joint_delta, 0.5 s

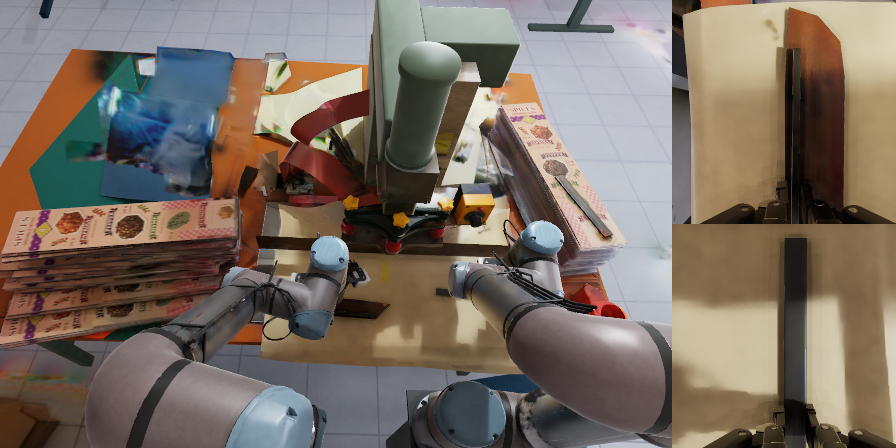R joints -97 -89 -142 -39 90 90, 321 -408 14, 0 0 -100, 100 -9 0, 19. L joints -105 -83 -145 -42 90 80, 267 33 25, 0 0 -100, 100 -7 0, 13. Camera -124 19 1043, 54 0 -84, 2 -100 1

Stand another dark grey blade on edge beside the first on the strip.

R500518508474500500482 L500522511467500500510
